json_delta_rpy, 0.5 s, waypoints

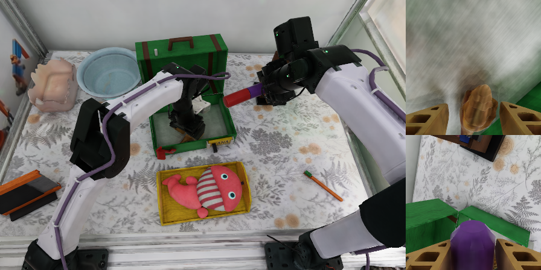R 409 -215 217, 52 4 -85, -79 -35 -50, 33. L 371 -7 26, -12 -15 -98, -58 -79 19, 43. Camera -5 1 702, 48 -7 -88, -4 -100 6

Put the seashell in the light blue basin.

{"right": {"position": {"x": 0.1, "y": 0.0, "z": 0.0}, "grip": 0.00}, "left": {"position": {"x": -1.9, "y": -2.5, "z": -3.0}, "rotation": {"roll": -0.9, "pitch": 0.2, "yaw": -0.9}, "grip": 0.47}}
